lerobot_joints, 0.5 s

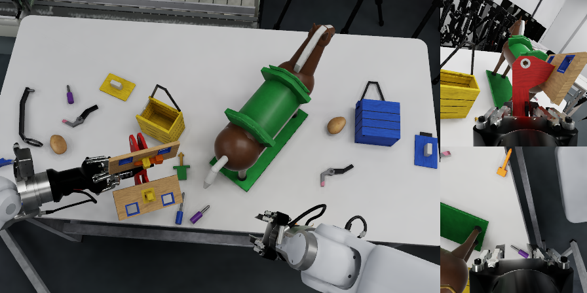R joints 92 44 -128 137 -91 28 4, 352 -109 143, 31 33 -89, -93 28 -22, 37. L joints 33 -15 11 -104 -87 23 37, 474 146 176, 37 -88 -28, -73 -47 50, 26. Camera 184 -41 1081, 35 1 -94, 4 -100 0
{"right_j1.pos": 91.8, "right_j2.pos": 43.8, "right_j3.pos": -128.3, "right_j4.pos": 136.6, "right_j5.pos": -90.7, "right_j6.pos": 27.8, "right_j7.pos": 4.2, "right_grip.pos": 43, "left_j1.pos": 33.4, "left_j2.pos": -15.4, "left_j3.pos": 10.8, "left_j4.pos": -104.0, "left_j5.pos": -87.5, "left_j6.pos": 23.0, "left_j7.pos": 37.4, "left_grip.pos": 30}

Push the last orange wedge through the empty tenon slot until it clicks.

{"right_j1.pos": 92.1, "right_j2.pos": 41.4, "right_j3.pos": -139.2, "right_j4.pos": 132.3, "right_j5.pos": -88.0, "right_j6.pos": 26.8, "right_j7.pos": 5.3, "right_grip.pos": 42, "left_j1.pos": 33.4, "left_j2.pos": -15.4, "left_j3.pos": 10.8, "left_j4.pos": -104.0, "left_j5.pos": -87.5, "left_j6.pos": 23.0, "left_j7.pos": 37.4, "left_grip.pos": 0}
